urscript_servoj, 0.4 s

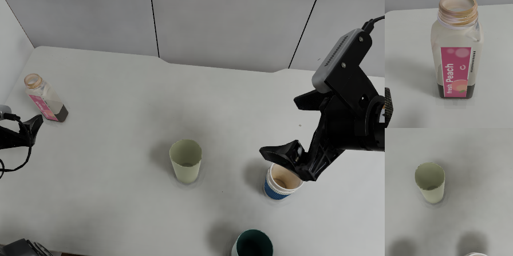R joints 31 67 -63 24 52 -39, 235 -79 332, 35 61 -71, 87 -50 0, 99. L joints 58 103 -31 76 -57 -27, 315 469 142, 89 -8 -45, -8 -100 1, 99. Camera -9 36 717, 50 5 -86, 11 -99 0
servoj([0.5475, 1.1684, -1.1027, 0.4175, 0.9105, -0.6777]) # right
rq_move(2) # right
servoj([1.0111, 1.8059, -0.5431, 1.3257, -0.9934, -0.4793]) # left
rq_move(2) # left

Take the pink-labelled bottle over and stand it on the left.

rq_move(0) # right
servoj([1.0151, 1.7957, -0.5436, 1.3380, -0.9917, -0.4922]) # left
rq_move(0) # left
